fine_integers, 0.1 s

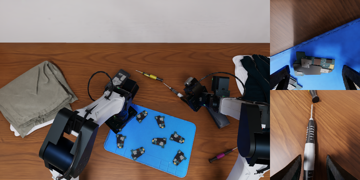R 441 -189 18, 49 54 -68, 74 -67 0, 37. L 309 93 19, -1 0 -100, 72 -69 -1, 76. Camera 23 35 837, 48 1 -88, 1 -100 0
44092,-18855,1831,-23926,-10546,-10392,3716,30853,9333,1882,-28838,-12263,165,7582

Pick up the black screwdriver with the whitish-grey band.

43736,-18588,1451,-23997,-10520,-10145,3697,30568,9669,1549,-28722,-12315,221,7532
